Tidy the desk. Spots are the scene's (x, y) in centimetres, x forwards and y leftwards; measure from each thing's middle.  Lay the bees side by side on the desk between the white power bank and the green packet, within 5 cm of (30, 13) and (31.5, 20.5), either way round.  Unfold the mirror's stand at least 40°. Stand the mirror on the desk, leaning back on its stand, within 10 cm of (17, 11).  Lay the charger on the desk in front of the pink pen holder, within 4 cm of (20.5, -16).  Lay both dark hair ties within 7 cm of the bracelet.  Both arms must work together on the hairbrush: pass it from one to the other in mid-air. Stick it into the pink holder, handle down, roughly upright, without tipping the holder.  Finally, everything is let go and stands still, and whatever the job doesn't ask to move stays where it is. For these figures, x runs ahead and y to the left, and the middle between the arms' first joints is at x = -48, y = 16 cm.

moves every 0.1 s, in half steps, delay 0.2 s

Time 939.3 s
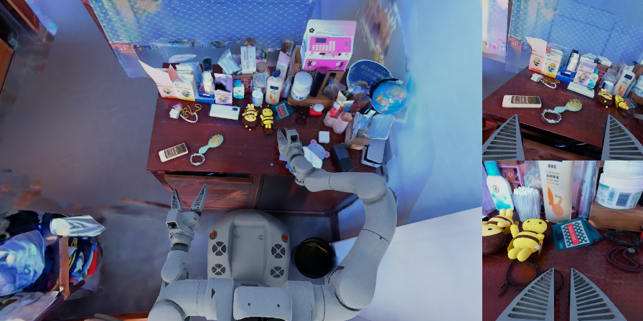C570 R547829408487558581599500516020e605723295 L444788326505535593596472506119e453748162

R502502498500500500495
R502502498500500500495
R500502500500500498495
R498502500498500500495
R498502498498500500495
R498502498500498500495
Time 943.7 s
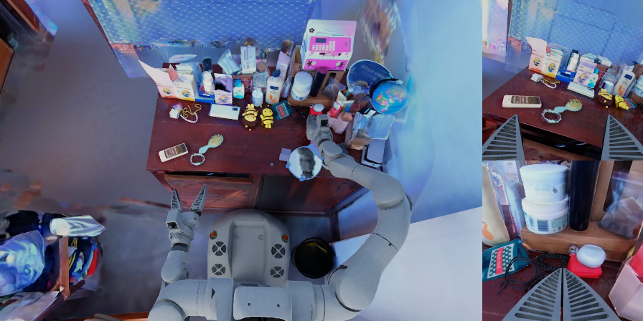C570 R581821423495557582600499507000e613721289 L444788326505535593596472506119e453748162

R492510498498498502513
R496504498500500502508
R496504498
R494502500
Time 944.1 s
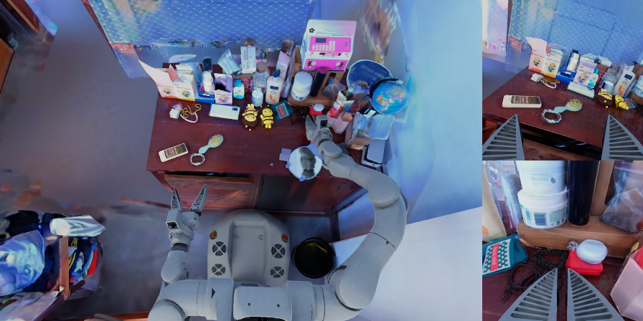C570 R582825424494558582600499507011e611723290 L444788326505535593596472506119e453748162

R496502500
R496502500
R496502500
R496502500
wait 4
R498482492 L503508514492508506495
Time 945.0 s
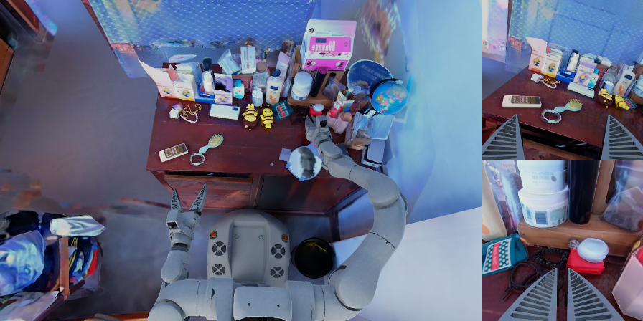C570 R581825424494557582600500507011e612723290 L444788326505535593596472506119e452750163

R497464484 L503514528484516511495
R505442480 L511514554479526517489e398648631
R507432478 L517516571473534521491e368672716
R507442482 L514518583477542529487e282592720
R508468492 L505502566481528521491e280518684
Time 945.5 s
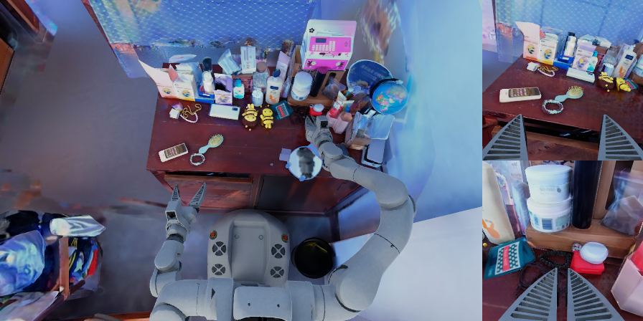C570 R580818420493558581600501508011e615718288 L444794331512549587598479498106e441764176

R508478492 L493514568471532529500e244444720
R508488492 L490526579460542538492e230374769
R506494498e506502492 L480532595450552546491e234300815
R506500498e504506494 L463534608445558557486e272234845
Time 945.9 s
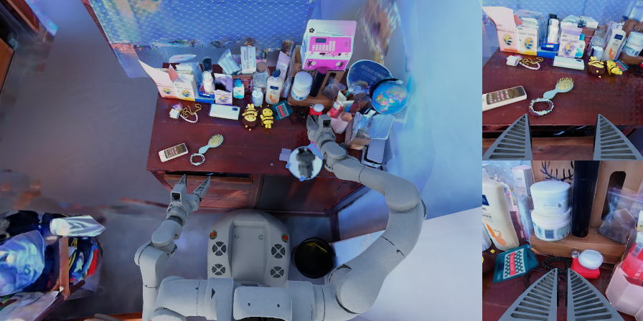C570 R580812418493557582600501508011e618713285 L451797340522558579597484484092e415772203

R508506496 L432530621443556565491e340200854
R506508496 L400524633443550569487e416174842
R504506496 L367516644447542571491e483158817
R504504496 L349512651447540571487e546154800
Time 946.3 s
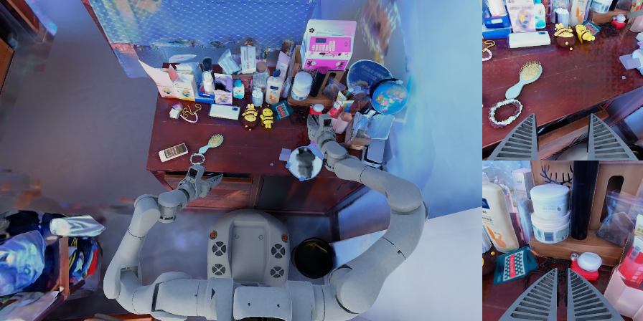C570 R580811418494557582600501507011e618713284 L466807349537576554588491453072e390755242

R504504498 L327512664443540575492e608152793
R504504498 L304508675444538579489e663162779
R504504498 L284500684444540585493e722172762
R502504496 L264482685454536584494e737198723
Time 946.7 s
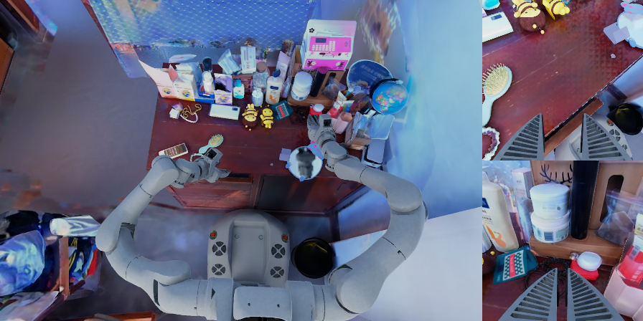C570 R580811418494557582600501507011e618713284 L478815356538588530573492432053e392734276

R502504496 L238464688464532586500e747230685
L218442685478524583500e715266638
L210424682490516577500e679310596
L230408673499510566500e637356560
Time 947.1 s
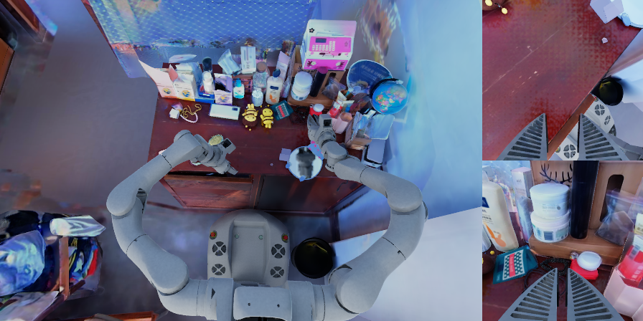C570 R580811418494557582600500507011e618713284 L485826359534594505561482423045e407715299

L294400642506504548500e591408530
L388426579505502528500e551452514
L480462535504500506500
L506494506
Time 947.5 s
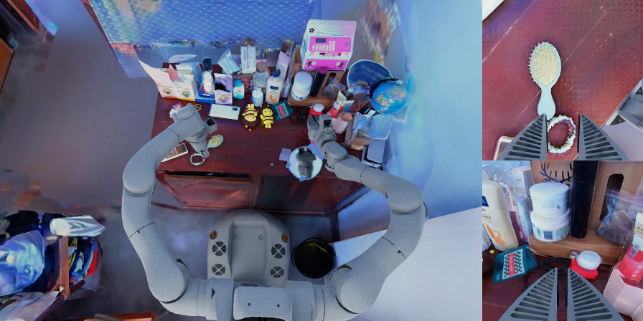C570 R580811417494557582600500507011e618713284 L451818379504600500560497420045e425696309

L500498504
hold
hold
hold
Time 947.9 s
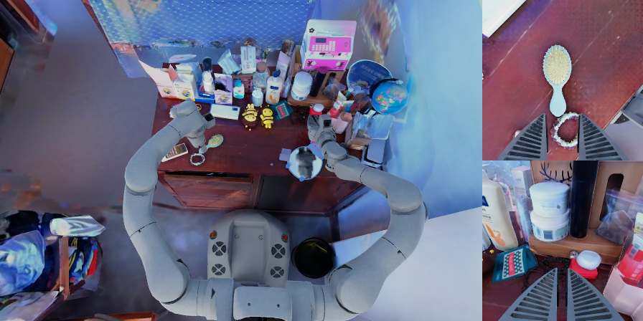C570 R580811417494557582600500507011e618713284 L450815381504600501560498420045e428694310

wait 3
L503520512502498500500
L505540522500496500500
L505558512
L504564502498498502500
L500552498
L500536496
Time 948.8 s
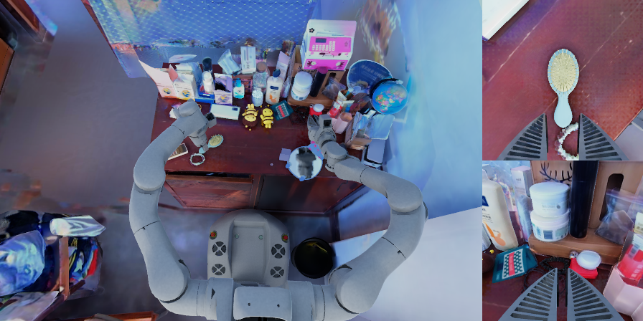C570 R580811417494557582600500507011e618713284 L450822385503600501561499421045e432699312

L500524498
L498522498
L498514498
L498506498
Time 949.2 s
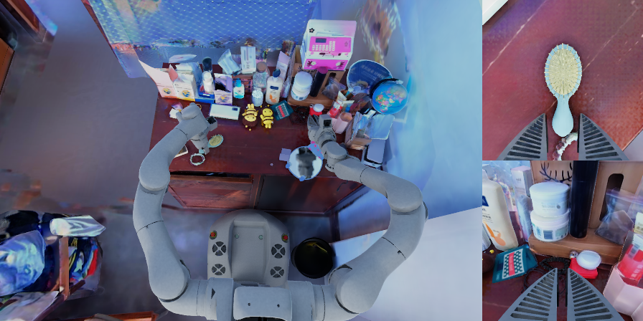C570 R580811417494557582600500507011e618713284 L451829385503600501562499421045e434703313

hold
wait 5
L500502500500500500495
L500502500500500500495
L500500500500500500490
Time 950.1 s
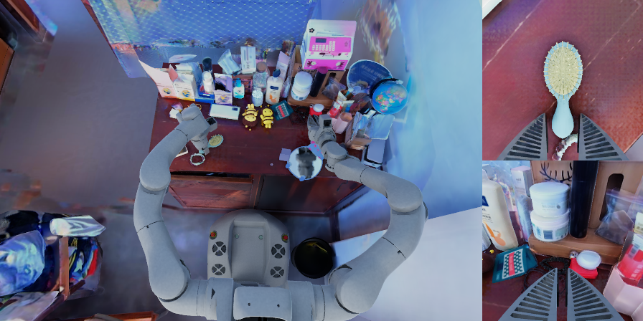C570 R580811417494557582600500507011e618713284 L450830384503600501562499421043e434704313

L500500500500500500490
L500500500500500500490
L500500500500500500490
L500500500500500500495
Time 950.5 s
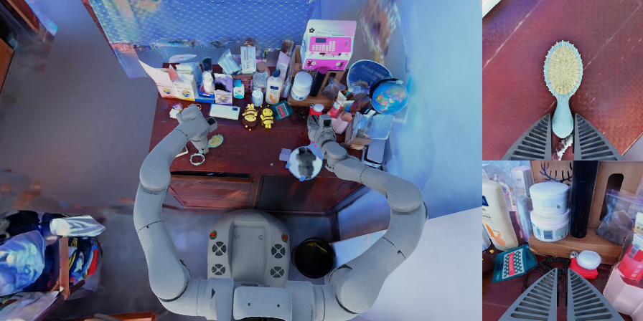C570 R580811417494557582600500507011e618713284 L450830384503600501562499421030e434704313

L500500500500500500495
L500500500500500500495
L500500500500500500505
hold
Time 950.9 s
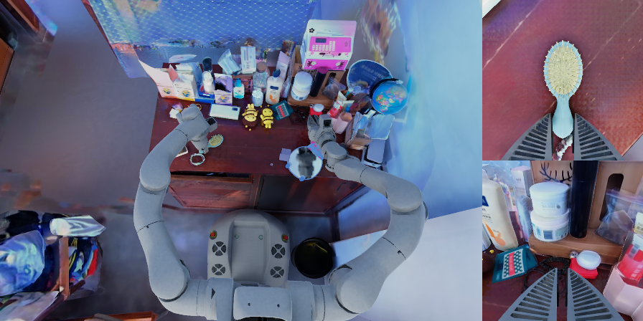C570 R580811417494557582600500507011e618713284 L450830384503600501562499421030e434703313

hold
L506476502
L510452504
L512436503
L512434503
L506460502
L502484502
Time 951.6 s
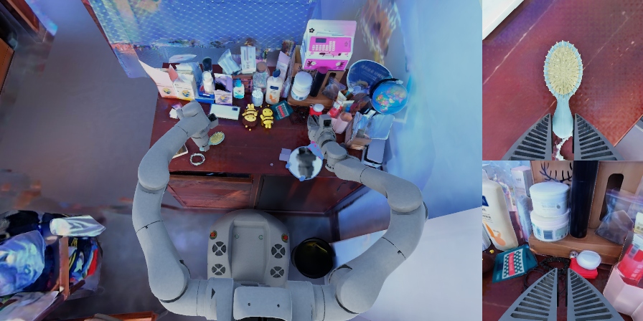C570 R580811417494557582600500507011e618713284 L452822385503600501561499421030e434700312

L498496498
L498496498
L498496498
L498496498
L498496498
L498498498
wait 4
R492492490498504510506 L516490501510506500500
R483482479497506520506 L534482504522510499500
R470464467498512536511 L558474503534518498500
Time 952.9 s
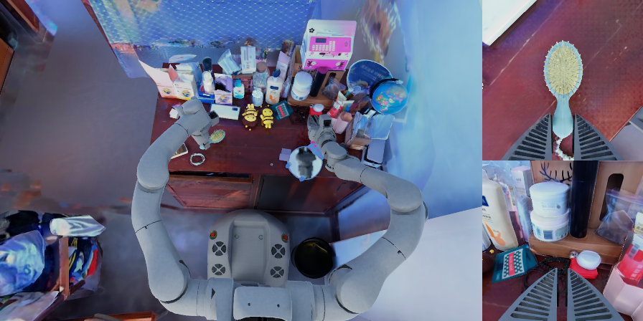C570 R580812417494558581600501507012e619713283 L454818386503600503561501421030e432697311

R462454458498516548509 L568474501540522500500
R460450452499518554513 L578476494544526502500e430524469
R460448450499518554510 L580478494546526502500e449528474
R460446450499518554513e533528428 L592468502548528500500
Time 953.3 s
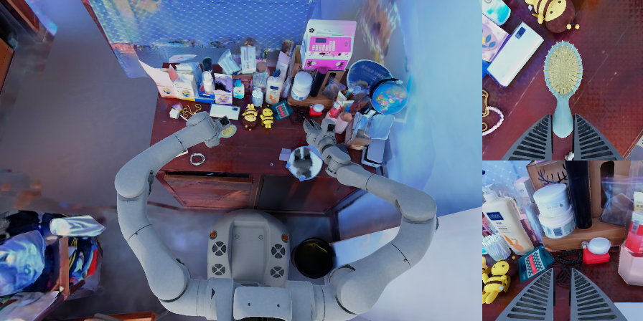C570 R573807408485558580596527498024e624714276 L467810390504595530549524416030e418698306

R460446450499518556510e529532429 L594468502548528500500
R467464439495520556514 L596472496546528498500
R465462442497520554510 L596468502548530498500
R461454446499520554513 L594470502548528500500
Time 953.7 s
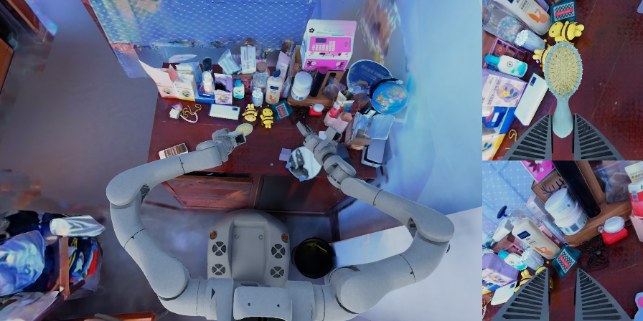C570 R563797397474552582577562486040e631718263 L484801392512579561533555423030e411705303

R461456446497518554510 L596466502548528500500
R463456446497518554514 L600466501548530500500e523536513
R465456446497520554510 L600464503550530498500
R468462449496518548512 L594462504546526498500
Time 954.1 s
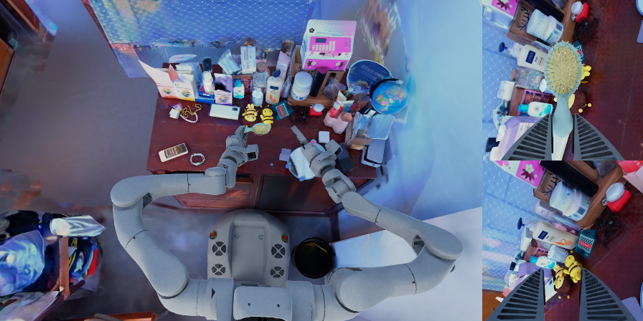C570 R554788385465542584545586476055e633722251 L502793394525552581518580443030e412713303

R470466455496516544509 L584468502540522498500
R481474469497512532508 L562478503528518499500
R489482478499508520500 L542488500518512499500
R498492490500504510500 L522490501510506498500
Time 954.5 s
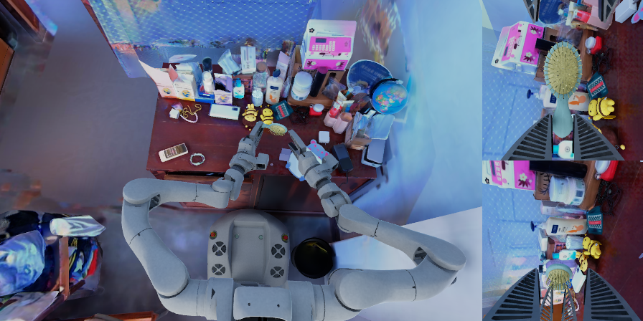C570 R546780375463532587511595470069e634724244 L519786395541525588510594469029e417719306

R502498498 L510498498
R504500502 L504502498
R504500502
R504500502
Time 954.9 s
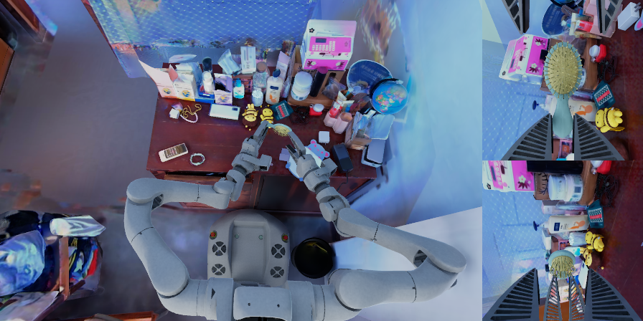C570 R545778373462530588504595469071e634725243 L523784395544520588509596474029e420721307

hold
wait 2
R493504518500500498500
R486510535
R480512543498500496500
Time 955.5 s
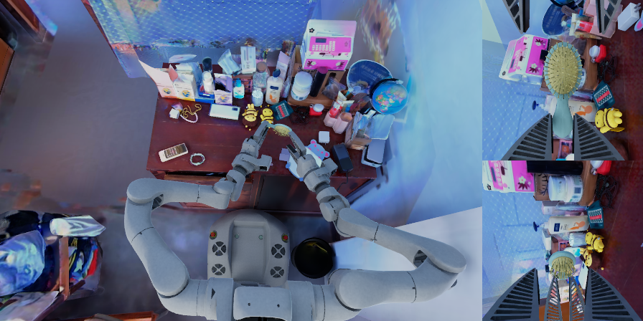C570 R545778374463530588504595469071e634725244 L524784395544519588509596474029e420721307

R478518545
R480514539
R487536519494498498500
R493532512
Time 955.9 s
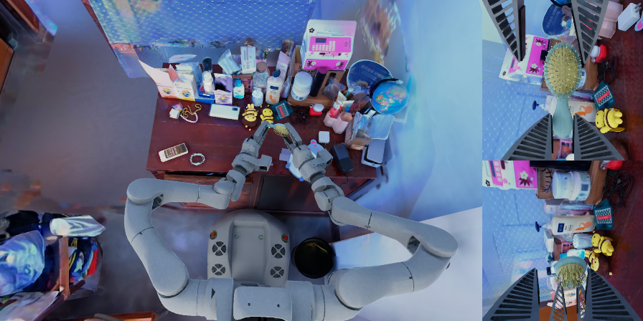C570 R541778384463530588505595470071e632725255 L523784395544519588509596474029e420721307

R491518514
R492514506
R494512498
R496506496498500500495
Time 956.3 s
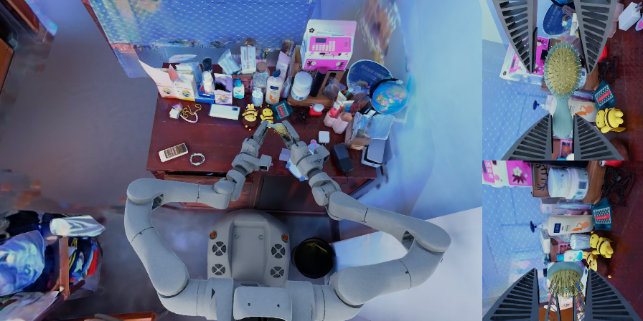C570 R540782387463531587506595469071e631729258 L523784395544519588509596474029e420721307

R498502498500500500495
R500504498500500500494
R500502500500500498494
R500500500500500498494
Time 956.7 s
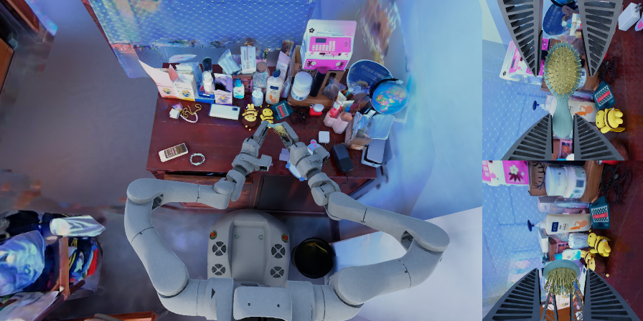C570 R539783387463532587506595468066e631729258 L524784395544519588509596474029e420721307

R500500500500502500494
R500500502500502500494
R500500500500500500494
R502500500500500500494
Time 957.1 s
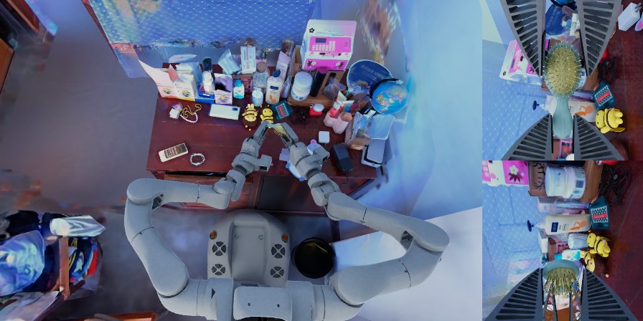C570 R539783387463532587506595468057e630729258 L524784395544519588509596474029e420721307

R502500500500500500494
R500500500500500498495
R500500502500500498495
R500500502500500500507
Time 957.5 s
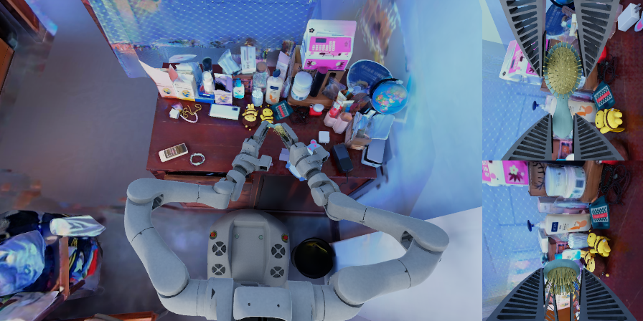C570 R539783387463532587506595468053e630730258 L524784395544519588509596474029e420721307

hold
hold
hold
L500498502500500500525
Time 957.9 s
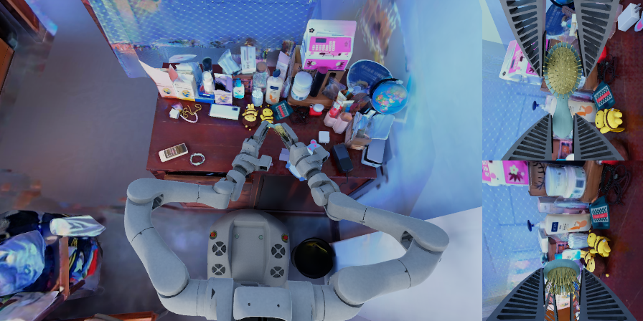C570 R539783387463532587506595468053e630730258 L524784395544519588509596474029e420721307

L500498502500500500525
L500500500500500500514
L500500500
hold
